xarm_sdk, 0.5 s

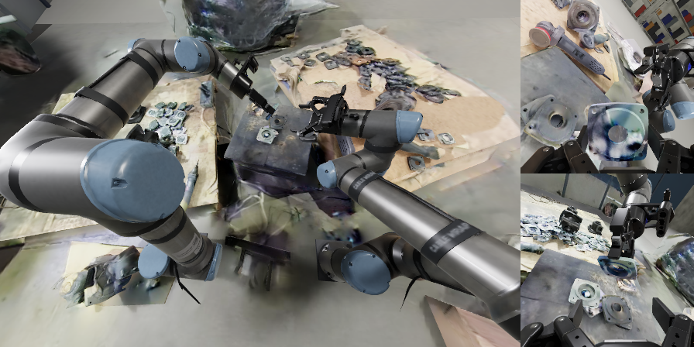R 491 -118 143, 46 79 -41, 86 -27 44, 87. L 537 -30 128, -36 -80 -49, -70 -12 70, 76. Camera 96 -23 567, 38 5 -93, 5 -100 -3
right.set_servo_cartesian([491.4, -117.9, 142.9, 133.2, -53.1, 113.1])
right.set_gripper_position(847)
left.set_servo_cartesian([537.0, -29.7, 128.3, 124.6, -31.1, -43.7])
left.set_gripper_position(735)

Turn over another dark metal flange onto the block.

right.set_servo_cartesian([498.4, -74.4, 170.9, 111.1, -47.5, 132.3])
right.set_gripper_position(850)
left.set_servo_cartesian([523.3, -30.8, 163.1, 91.2, -42.1, -30.0])
left.set_gripper_position(520)
